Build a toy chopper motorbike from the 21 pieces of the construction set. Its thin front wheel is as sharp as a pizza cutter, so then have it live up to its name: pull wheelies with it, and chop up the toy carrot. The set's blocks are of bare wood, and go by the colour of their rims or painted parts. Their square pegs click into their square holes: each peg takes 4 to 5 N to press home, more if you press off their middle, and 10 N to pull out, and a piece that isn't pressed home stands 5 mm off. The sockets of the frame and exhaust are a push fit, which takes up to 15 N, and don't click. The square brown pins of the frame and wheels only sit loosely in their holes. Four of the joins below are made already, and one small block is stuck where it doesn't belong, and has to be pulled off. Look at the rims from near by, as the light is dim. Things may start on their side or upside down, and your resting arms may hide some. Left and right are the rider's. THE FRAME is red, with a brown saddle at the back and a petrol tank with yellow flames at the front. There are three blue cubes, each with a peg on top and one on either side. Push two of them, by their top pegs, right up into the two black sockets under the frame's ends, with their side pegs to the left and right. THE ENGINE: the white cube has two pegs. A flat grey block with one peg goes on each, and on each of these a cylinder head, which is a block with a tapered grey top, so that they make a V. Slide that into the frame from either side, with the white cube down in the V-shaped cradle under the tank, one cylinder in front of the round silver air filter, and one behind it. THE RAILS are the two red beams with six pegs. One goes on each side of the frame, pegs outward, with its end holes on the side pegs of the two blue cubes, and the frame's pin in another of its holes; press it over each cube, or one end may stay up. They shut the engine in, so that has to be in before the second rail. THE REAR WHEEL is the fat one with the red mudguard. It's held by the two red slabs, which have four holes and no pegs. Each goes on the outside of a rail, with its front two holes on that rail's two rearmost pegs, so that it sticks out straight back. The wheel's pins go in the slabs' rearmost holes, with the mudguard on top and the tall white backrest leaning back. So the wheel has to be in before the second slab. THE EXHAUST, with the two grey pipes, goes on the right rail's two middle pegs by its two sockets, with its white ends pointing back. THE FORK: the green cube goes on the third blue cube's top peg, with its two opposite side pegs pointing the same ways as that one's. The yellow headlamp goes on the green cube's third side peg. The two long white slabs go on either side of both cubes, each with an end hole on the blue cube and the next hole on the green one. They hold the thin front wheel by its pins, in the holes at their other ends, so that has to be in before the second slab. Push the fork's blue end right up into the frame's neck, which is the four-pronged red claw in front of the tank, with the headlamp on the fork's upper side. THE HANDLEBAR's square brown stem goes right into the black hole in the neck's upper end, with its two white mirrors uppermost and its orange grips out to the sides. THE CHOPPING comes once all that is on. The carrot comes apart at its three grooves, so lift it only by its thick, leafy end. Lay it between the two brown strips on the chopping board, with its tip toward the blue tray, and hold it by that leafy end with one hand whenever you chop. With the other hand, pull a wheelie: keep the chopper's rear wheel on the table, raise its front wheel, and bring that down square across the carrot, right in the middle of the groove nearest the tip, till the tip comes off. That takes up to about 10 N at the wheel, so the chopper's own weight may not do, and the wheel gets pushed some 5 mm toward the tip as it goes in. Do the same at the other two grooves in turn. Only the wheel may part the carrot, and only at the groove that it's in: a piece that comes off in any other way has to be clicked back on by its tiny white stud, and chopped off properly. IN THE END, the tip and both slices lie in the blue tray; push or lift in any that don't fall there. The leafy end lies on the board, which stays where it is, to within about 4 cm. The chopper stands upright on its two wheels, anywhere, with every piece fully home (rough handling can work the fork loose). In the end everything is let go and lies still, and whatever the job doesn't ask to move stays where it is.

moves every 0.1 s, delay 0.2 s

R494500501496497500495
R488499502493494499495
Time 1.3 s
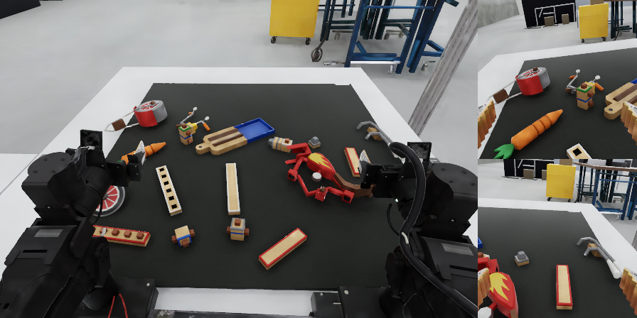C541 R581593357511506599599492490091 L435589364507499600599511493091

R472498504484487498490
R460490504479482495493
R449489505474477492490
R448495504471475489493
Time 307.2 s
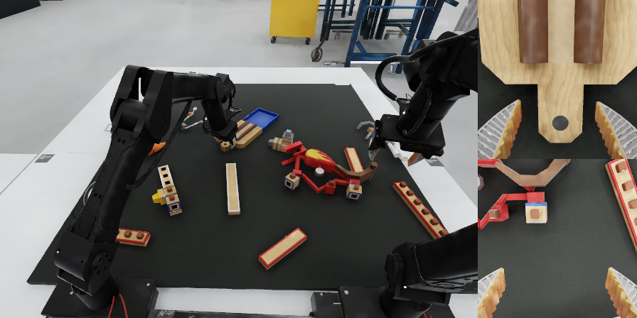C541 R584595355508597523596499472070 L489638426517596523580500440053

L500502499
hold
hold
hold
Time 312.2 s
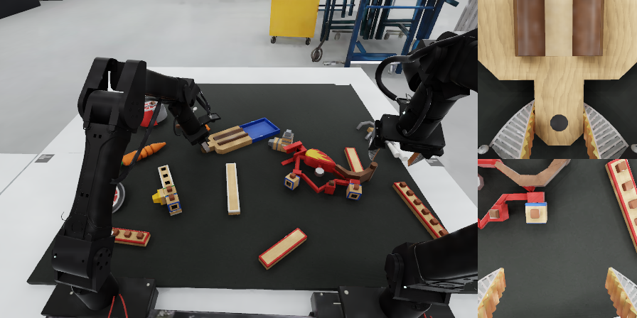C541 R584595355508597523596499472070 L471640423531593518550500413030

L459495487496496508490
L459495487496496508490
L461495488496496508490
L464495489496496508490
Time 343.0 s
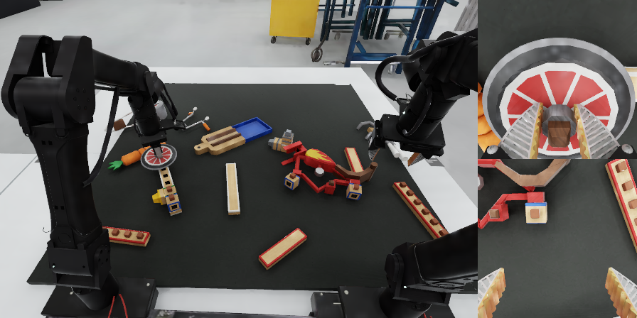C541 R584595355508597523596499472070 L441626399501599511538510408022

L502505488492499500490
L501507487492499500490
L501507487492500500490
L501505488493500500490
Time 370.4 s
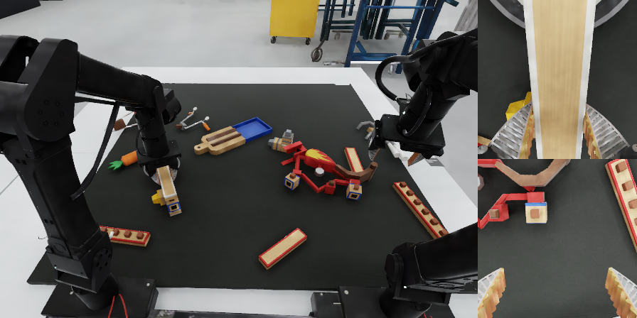C541 R584595355508597523596499472070 L451626373500600498592501538031

L493529488494500505490
L491532487493500506490
L500500500500500500490
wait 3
L499498501
L499496501
L501493501504500500490
L502492501506499500490
L502493500506500500490
L501493500506500500490
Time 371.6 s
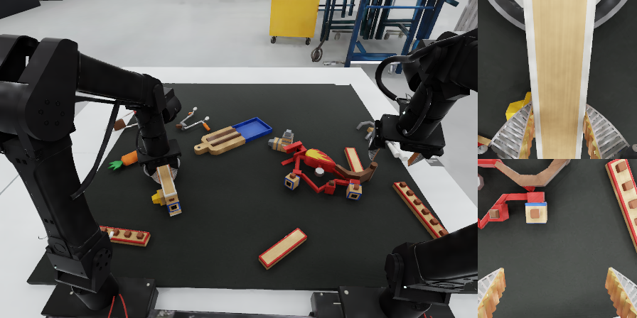C541 R584595355508597523596499472070 L451626373500600498592501538031

L501495499505499500490
L500497499504499500490
L501498499504499500490
L500498499504499500490
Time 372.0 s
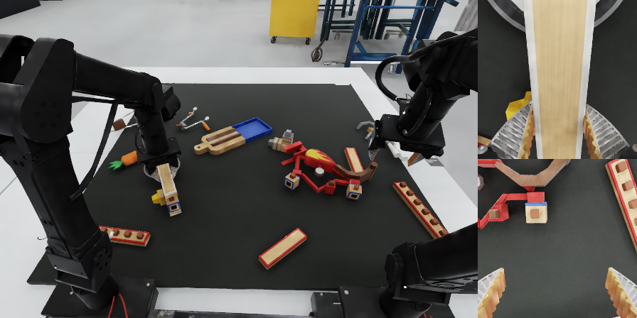C541 R584595355508597523596499472070 L451625374501600500593499538031

L501498499504500500490
L501497499504500500490
L501497499504500500490
L501497499504499500490
L501497499504499500490
L501497498504500500490
L501497499504500500490
L501497499504500500490
L501497499504499500490
L501497499504499500490
L501497499504500500490
L501497499504500500490
L501497499504500500490
L501497499504499500490
L501497499504499500490
L501497499504500500490
L501497499504500500490
L501497499504500500490
L501497499504499500490
L501497499504499500490
L501497499504499500490
L501497498504500500490
L501497499504500500490
L500497500503499500490
L500498501
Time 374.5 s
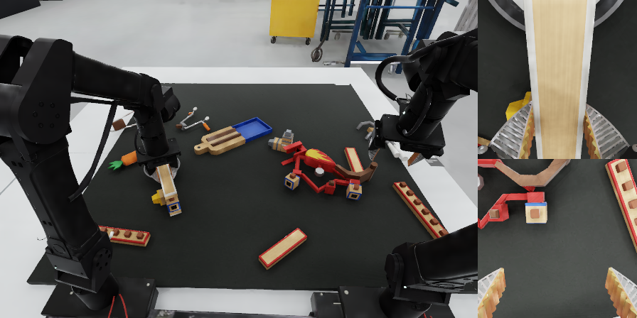C541 R584595355508597523596499472070 L451625373501600501593499538031

L501498500
L501498500
L501498500
L501498500
L501498500
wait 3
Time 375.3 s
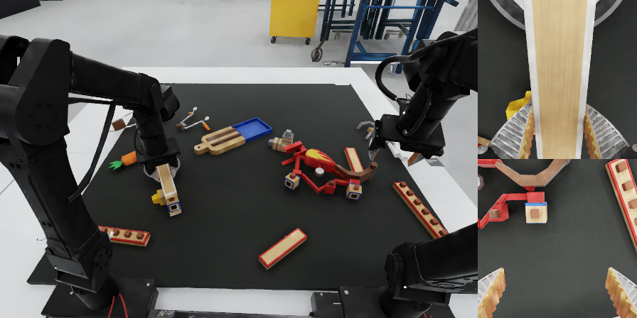C541 R584595355508597523596499472070 L451624374501600501592498539031

hold
hold
hold
hold
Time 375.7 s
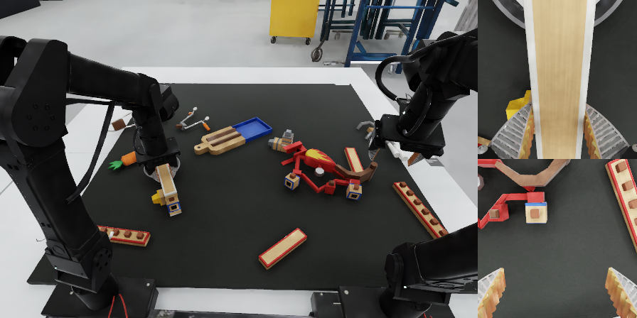C541 R584595355508597523596499472070 L451624373502600503592498539031

hold
hold
hold
hold
hold
L499500499500501501490
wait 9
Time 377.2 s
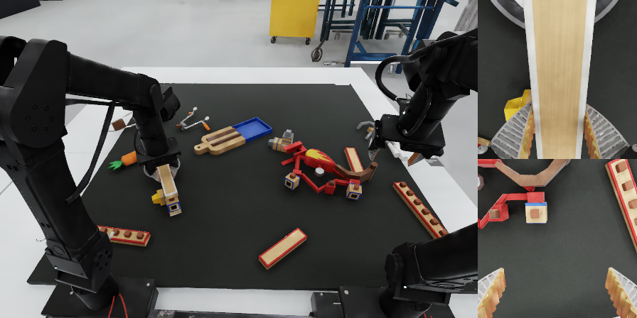C541 R584595355508597523596499472070 L452624373501600503592498539031

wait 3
L500502500
L500505499498500500490
L500507499
L500508499497500501490
L499510498496500501490
L499512498496500501490
L499514497495500501490
L499516496494500502490
L499517496493500502490
L499517496493500502490
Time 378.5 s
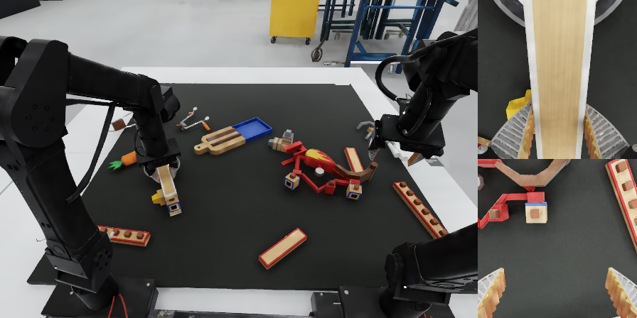C541 R584595355508597523596499472070 L451625373500600502592499539031

L499516496494500501490
L499516496494500502490
L497517494493500502490
L496520493493499503490
